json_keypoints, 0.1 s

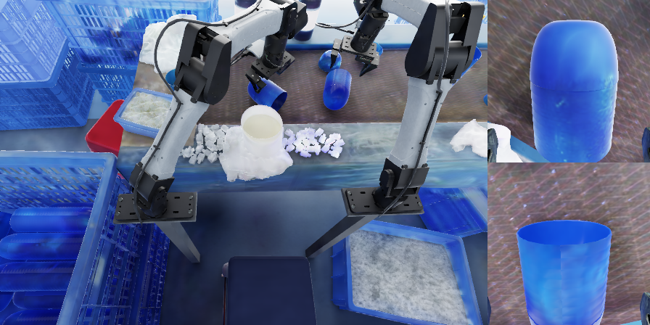R 436 -283 91, 8 4 -100, -33 -94 -6, 98. L 378 -13 93, 18 0 -98, 67 -73 12, 98. Camera -245 108 665, 49 -5 -87, -4 -100 3
{"right": {"points": [426.7, -288.0, 210.1, 455.8, -227.7, 94.2, 416.5, -338.9, 86.8]}, "left": {"points": [357.2, -13.4, 210.7, 418.3, -56.2, 99.7, 338.5, 29.9, 85.5]}}

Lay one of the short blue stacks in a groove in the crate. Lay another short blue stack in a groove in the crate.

{"right": {"points": [432.5, -286.4, 171.3, 461.9, -226.1, 55.6, 422.7, -337.3, 48.1]}, "left": {"points": [362.2, -16.5, 168.0, 422.2, -59.9, 56.6, 343.8, 27.5, 43.0]}}
